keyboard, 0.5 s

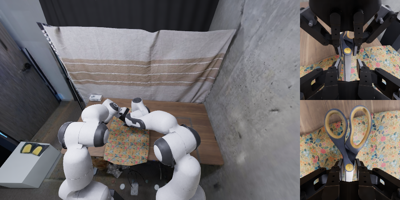R -74 969 616, 0 100 -1, -24 -1 -97, 23. L -116 971 626, 73 64 -24, -31 -1 -95, 31. Camera 1160, 2 72 70, 100 -3 0

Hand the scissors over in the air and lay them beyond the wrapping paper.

R> x23 L> x30
